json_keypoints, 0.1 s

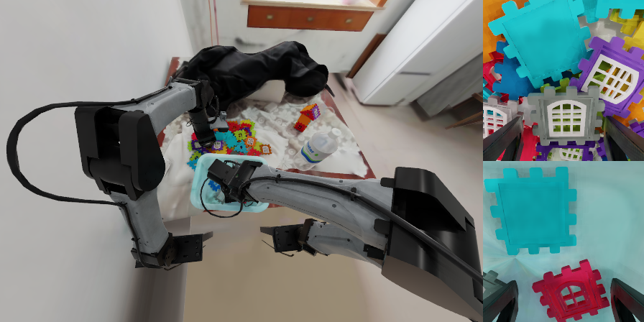R 165 -25 22, 10 -2 -99, -1 -100 2, 75. L 406 108 43, 2 0 -100, -95 -32 -2, 66. Camera 61 4 552, 41 -7 -91, -9 -100 4
{"right": {"points": [153.3, -23.1, 141.2, 165.9, 21.9, 21.0, 164.9, -72.6, 22.7]}, "left": {"points": [403.7, 107.8, 162.9, 364.7, 94.3, 42.3, 446.4, 121.9, 43.6]}}

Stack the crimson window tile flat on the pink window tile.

{"right": {"points": [153.3, -26.0, 133.3, 164.3, 18.3, 12.6, 164.0, -76.6, 15.1]}, "left": {"points": [401.5, 110.8, 160.9, 360.8, 96.3, 40.9, 443.0, 124.2, 41.0]}}
